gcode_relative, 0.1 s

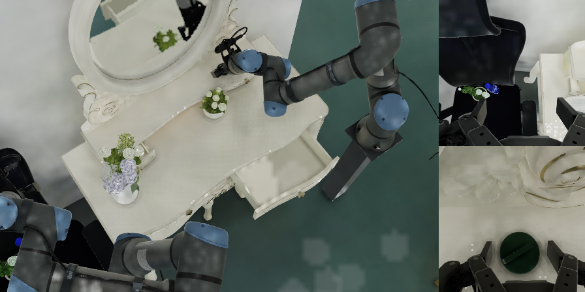R 543 -214 250, 53 -1 -85, 0 -100 1, 73. L 371 630 566, 46 1 -89, 2 -100 0, 88. Camera -274 375 1902, 31 -22 -93, -57 -82 0

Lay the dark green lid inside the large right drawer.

T1 G91 G1 X0.0 Y0.0 Z0.0 A0.0 B0.0 C0.0 S68.4
